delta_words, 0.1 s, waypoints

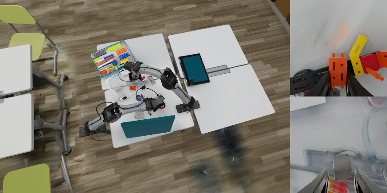R -79 1132 495, -18 98 -2, 95 18 24, 37. L 99 1128 284, 23 91 33, 68 9 -72, 23. Camera 1160, 2 96 29, 100 -2 0

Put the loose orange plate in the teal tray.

R up 1 away 1 L up 1 tipaway 0 close 9
